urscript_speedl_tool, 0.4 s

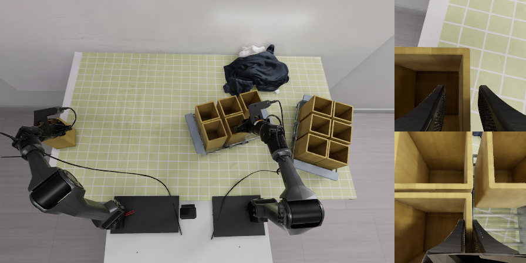R 240 836 356, -16 84 52, 96 0 30, 6. L -545 858 325, -10 87 48, 98 0 21, 29. Camera 982, 4 94 35, 100 -4 0

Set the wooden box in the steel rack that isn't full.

speedl(in_tool([0.003, -0.002, -0.001, 0.00, 0.01, 0.00]), a=5) # right
rq_move(179) # right
speedl(in_tool([0.000, 0.000, 0.000, 0.00, 0.00, 0.00]), a=5) # left
rq_move(255) # left
